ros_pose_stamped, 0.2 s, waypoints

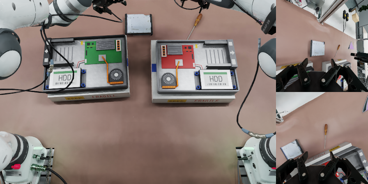R 646 -233 204, 3 -2 -100, -41 -91 0, 83. L 650 114 205, 22 -57 -79, 5 -80 59, 88. Camera -95 19 1042, 35 0 -94, 0 -100 0
right_pose: {position: {x: 0.6462, y: -0.2333, z: 0.2037}, orientation: {x: 0.977, y: -0.211, z: 0.019, w: 0.006}}
right_gripper: {position: 0.0831}
left_pose: {position: {x: 0.6495, y: 0.1144, z: 0.2048}, orientation: {x: 0.944, y: 0.056, z: 0.097, w: 0.309}}
left_gripper: {position: 0.0880}

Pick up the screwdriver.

right_pose: {position: {x: 0.6606, y: -0.2617, z: 0.1933}, orientation: {x: 0.973, y: -0.230, z: 0.000, w: 0.001}}
right_gripper: {position: 0.0835}
left_pose: {position: {x: 0.6186, y: 0.1198, z: 0.2250}, orientation: {x: 0.961, y: 0.068, z: 0.077, w: 0.258}}
left_gripper: {position: 0.0747}
